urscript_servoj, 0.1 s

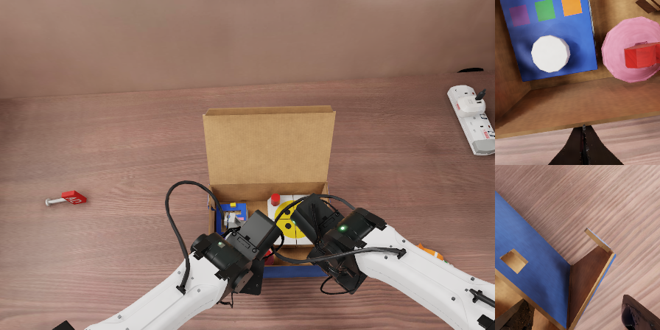R joints 37 88 56 -57 10 80, 223 -122 82, 11 -14 -98, -71 -71 2, 55. L joints -44 85 52 -48 -6 -31, 215 77 88, 20 -3 -98, -19 -98 -1, 0. Camera 10 55 898, 49 -1 -87, -4 -100 -1
servoj([0.6427, 1.5336, 0.9704, -0.9905, 0.1710, 1.3951]) # right
rq_move(109) # right
servoj([-0.7689, 1.4778, 0.9095, -0.8454, -0.1019, -0.5429]) # left
rq_move(255) # left

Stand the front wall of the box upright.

servoj([0.6064, 1.4684, 0.9425, -0.9507, 0.1440, 1.0234]) # right
rq_move(132) # right
servoj([-0.7687, 1.4718, 0.9008, -0.8461, -0.1032, -0.5377]) # left
